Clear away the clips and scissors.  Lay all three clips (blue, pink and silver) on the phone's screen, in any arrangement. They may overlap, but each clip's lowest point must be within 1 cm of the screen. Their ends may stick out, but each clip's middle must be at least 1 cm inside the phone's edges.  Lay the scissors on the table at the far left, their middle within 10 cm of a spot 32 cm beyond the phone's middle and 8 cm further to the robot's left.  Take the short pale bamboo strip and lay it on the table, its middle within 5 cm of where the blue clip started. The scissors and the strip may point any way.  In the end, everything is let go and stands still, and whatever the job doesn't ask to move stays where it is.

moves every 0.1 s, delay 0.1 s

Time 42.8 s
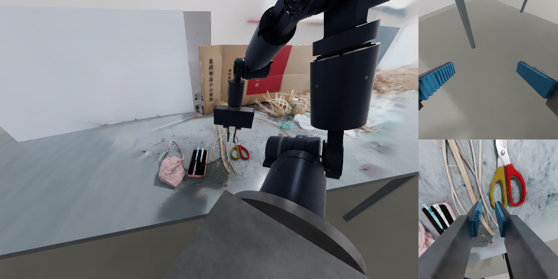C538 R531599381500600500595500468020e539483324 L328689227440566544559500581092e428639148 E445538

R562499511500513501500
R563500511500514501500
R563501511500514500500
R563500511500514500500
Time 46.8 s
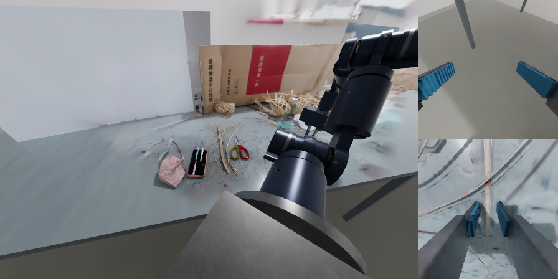C538 R637619406501600500548500413019e595510359 L328689227440566544559500581092e428639148 E445538

R500502501500500500481
R500501500500500500483
R500500499500500500495
R500500500500500500495
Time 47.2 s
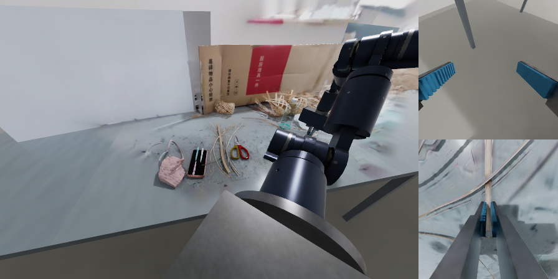C538 R636620407501600501548500412006e595510360 L328689227440566544559500581092e428639148 E445538

R500500500499500500495
hold
hold
hold
hold
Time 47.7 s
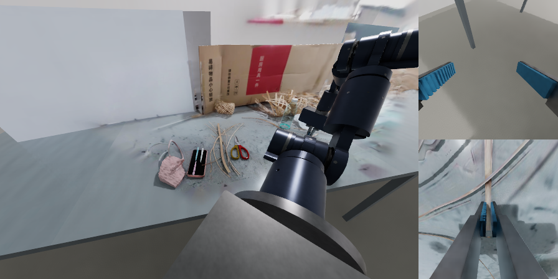C538 R636620406501600500548500412006e595509359 L328689227440566544559500581092e428639148 E445538

R499499494
R498498487
R497498480
R496499475
R495498473
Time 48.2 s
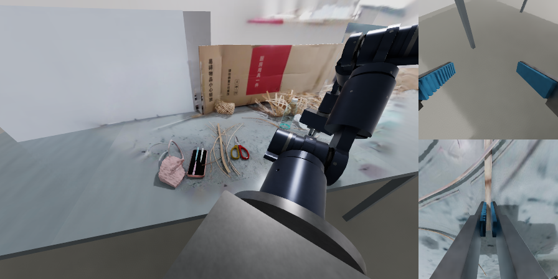C538 R634620399501600500549500413006e594505355 L328689227440566544559500581092e428639148 E445538

R495496474
R497487480
R498479487
R496473495501499500495
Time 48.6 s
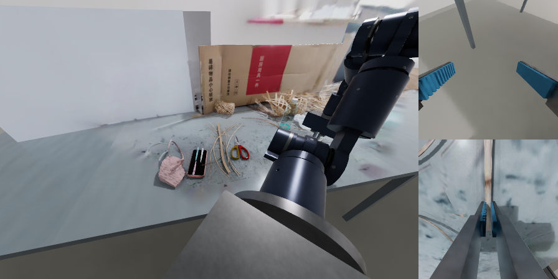C538 R632615390500600500548500413006e591499349 L328689227440566544559500581092e428639148 E445538

R493470499500498500495
R475476506500495500495
R458482511500492500495
R446489513500490500495
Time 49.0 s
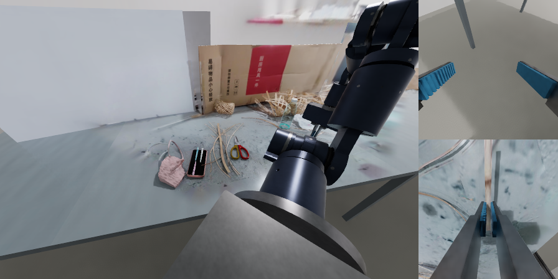C538 R623605392500600500555500416006e583494346 L328689227440566544559500581092e428639148 E445538

R439494515500488500495
R437497516500486500495
R437499516500485500495
R437500516500486499495
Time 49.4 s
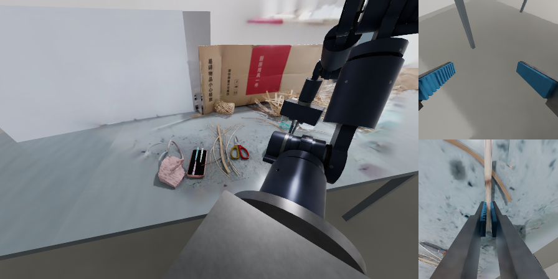C538 R592604400500600500572500431006e568490347 L328689227440566544559500581092e428639148 E445538

R437500516500486499495
R437503516500486500495
R437506516500487500495
R443515514499489500495
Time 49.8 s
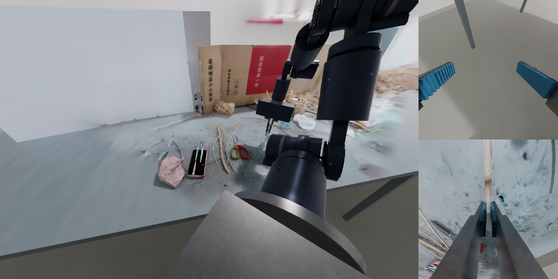C538 R569605407500600500583500444006e558490350 L328689227440566544559500581092e428639148 E445538

R449523513499491500495
R469528507500495500495
R487530503
R496521501
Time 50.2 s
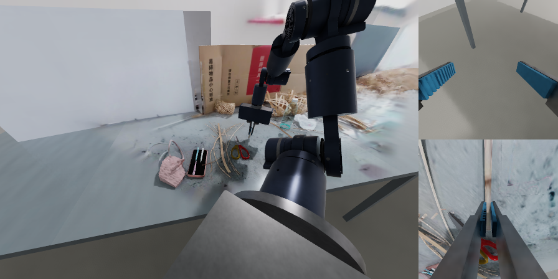C538 R554616412500600501588500452006e550493356 L328689227440566544559500581092e428639148 E445538

R499513500
R500506500
hold
hold
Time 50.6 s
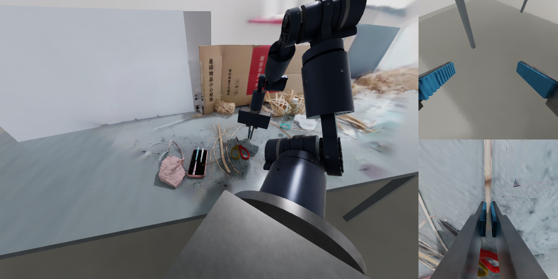C538 R554619411500600501587500452006e550495359 L328689227440566544559500581092e428639148 E445538

hold
R500499500500500500515
R500499500500500500515
R500499500500500500505
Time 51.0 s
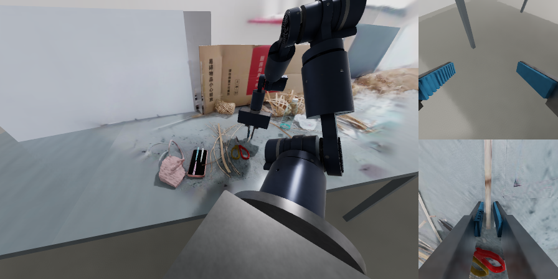C538 R554619411500600501587500452021e550495359 L328689227440566544559500581092e428639148 E445538

hold
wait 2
R500493500
R499486500
R495472494500496500500
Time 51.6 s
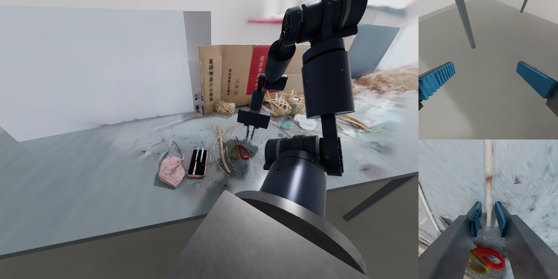C538 R553616411500600500588500452021e550493356 L328689227440566544559500581092e428639148 E445538

R492461488500492500500
R482466473500486500508
R473474459500480500508
R467486452500478500507
